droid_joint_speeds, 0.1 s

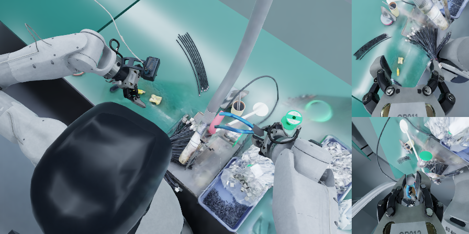R joints 81 -68 -76 -113 163 34 8, 428 -131 272, 41 46 -79, -82 -20 -54, 23. L joints 8 8 -16 -132 -6 -29 -51, 330 229 215, 36 -57 -74, -88 -47 -6, 105. Camera 17 -169 1094, 31 28 -91, 67 -74 0

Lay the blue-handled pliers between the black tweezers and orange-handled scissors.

[0.00, -0.01, 0.01, -0.01, 0.01, -0.01, -0.01, 0.87, -0.14, -0.39, -0.18, -0.07, -0.04, 0.18, -0.21, 0.17]
